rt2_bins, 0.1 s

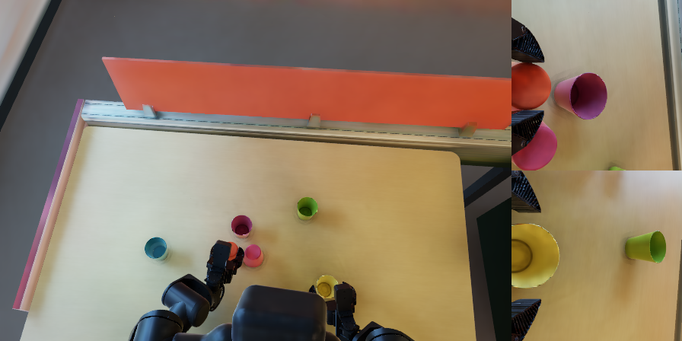R 252 -198 84, 69 13 -71, 18 -98 0, 95. L 350 140 95, 69 -12 -71, -18 -98 0, 56. Camera 16 43 1495, 41 2 -91, 7 -100 1

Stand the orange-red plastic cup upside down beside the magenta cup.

0 129 129 126 128 128 128 32 128 128 126 128 128 128 146
